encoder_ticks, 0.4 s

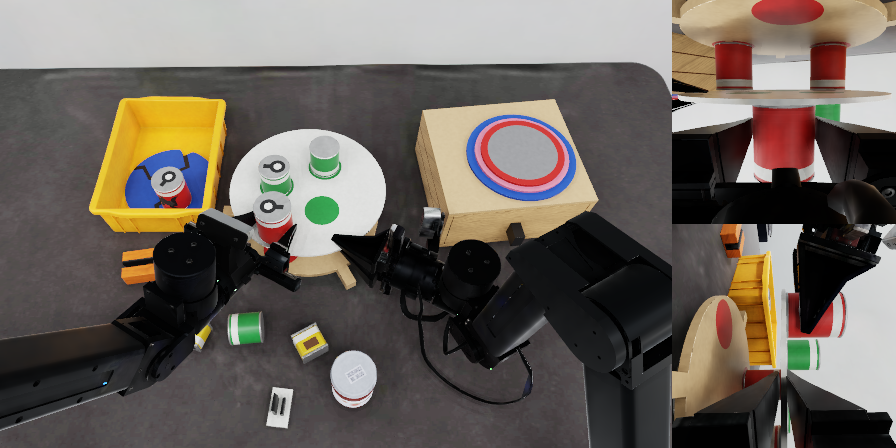R joints 27 123 37 87 -35 91, 357 -6 100, 46 89 0, 3 -2 100, 4. L joints -31 91 31 42 -1 0, 374 82 122, 82 -48 -31, 50 86 0, 49. Camera 6 -3 734, 51 0 -86, -1 -100 -1
2358,3449,2473,3038,1652,3084,4,1694,3083,2406,2531,2031,2047,49

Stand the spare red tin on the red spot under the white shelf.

2358,3449,2474,3038,1652,3086,0,1696,3059,2412,2501,2034,2047,5
